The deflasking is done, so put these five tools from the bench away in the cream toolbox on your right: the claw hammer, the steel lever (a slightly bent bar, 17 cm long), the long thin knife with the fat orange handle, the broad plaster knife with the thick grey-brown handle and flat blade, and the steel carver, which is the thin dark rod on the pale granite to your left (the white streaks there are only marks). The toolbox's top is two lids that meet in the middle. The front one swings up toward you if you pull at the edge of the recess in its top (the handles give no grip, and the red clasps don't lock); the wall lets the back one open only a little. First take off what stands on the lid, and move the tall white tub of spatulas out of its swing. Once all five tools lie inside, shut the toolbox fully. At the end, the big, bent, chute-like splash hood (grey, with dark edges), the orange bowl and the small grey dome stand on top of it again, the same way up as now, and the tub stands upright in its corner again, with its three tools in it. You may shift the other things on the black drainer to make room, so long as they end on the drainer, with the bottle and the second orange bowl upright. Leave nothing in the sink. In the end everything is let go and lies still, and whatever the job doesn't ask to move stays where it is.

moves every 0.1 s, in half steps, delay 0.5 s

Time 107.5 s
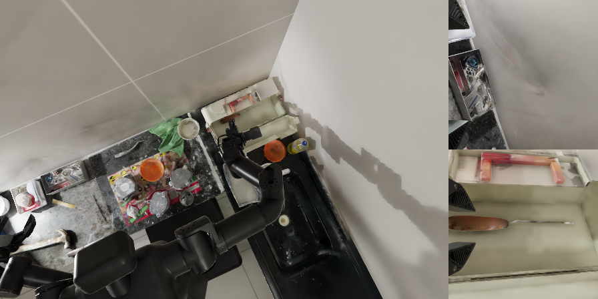C582 R513850334503583556534552422039e542740245 L287802230496558581600500505104e363796152

R441450485496498505500
R424468491495498507500
R421484492495498507500
R417492492495498507500
R448494496
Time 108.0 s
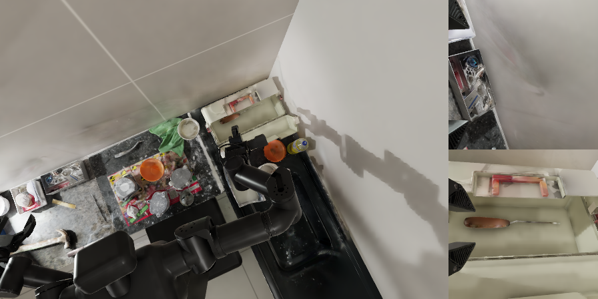C582 R515830321503584555535551421039e548717240 L287802230496558581600500505104e363796152

R448500496498498504500
R440506493497498503500
R419510487495496507500
R445506493496498505500
R445506493496498505500
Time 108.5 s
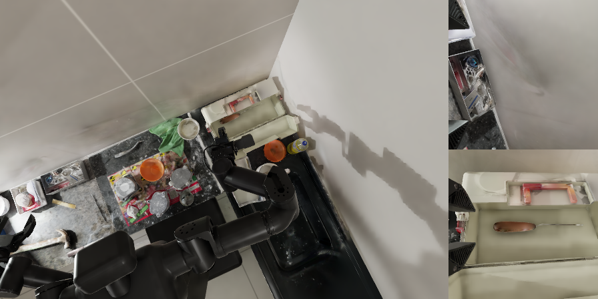C582 R499825318499587550534547419039e547721242 L287802230496558581600500505104e363796152

R435506495496500505500
R422510490495500507500
R445508493
R449510492496498505500
R438510492494498504500
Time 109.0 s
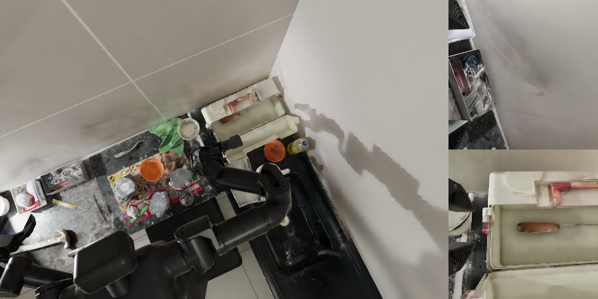C582 R485827316496588547534545417039e544731246 L287802230496558581600500505104e363796152

R426510492494498504500
R447508493
R448508494497500503500
R440510493496500505500
R424510491495498507500e453550515
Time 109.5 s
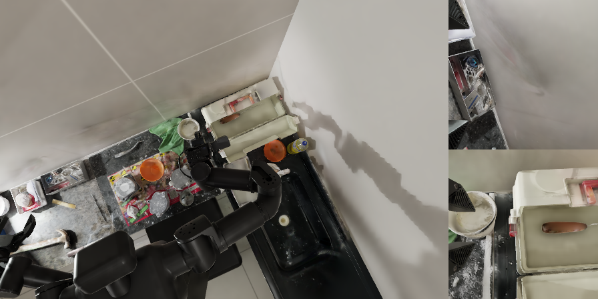C582 R470830313493590543532543416039e538743250 L287802230496558581600500505104e363796152

R450506495e467538508
R450510491494500504500
R442514489494500504500
R424512491496498505500
R448506494
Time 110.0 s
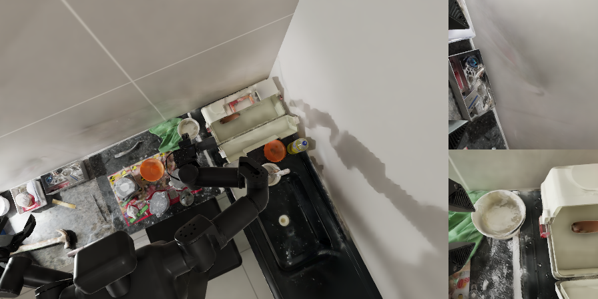C582 R455832311489592539532540414039e529753255 L287802230496558581600500505104e363796152

R448506494497500503500
R440510493494500504500
R426510492494498504500e442536505
R450506495e460530499
R450510491496500505500
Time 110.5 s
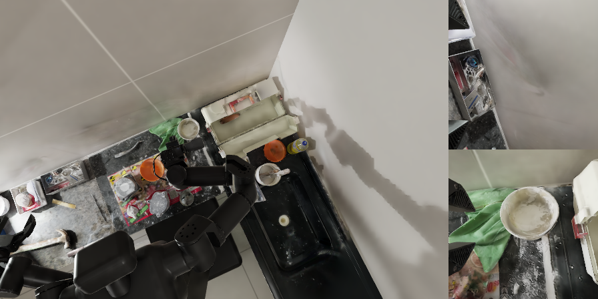C582 R440835308486593534531537412039e518762258 L287802230496558581600500505104e363796152

R440514489494500504500
R427514488493498506500
R448506494
R451506498497500503500
R439508497497500503500
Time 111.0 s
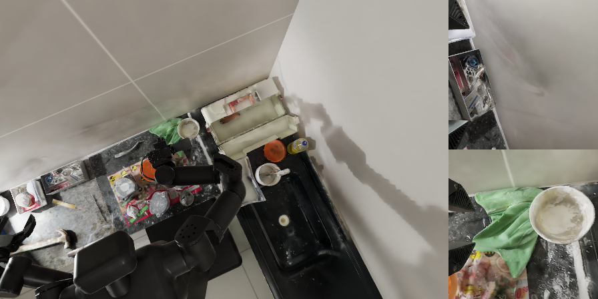C582 R426837306483594530531534411039e506769260 L287802230496558581600500505104e363796152

R425510489494500504500e437526490
R449506492e456522486
R453512489496500505500
R442514489494500504500
R427512490494498504500
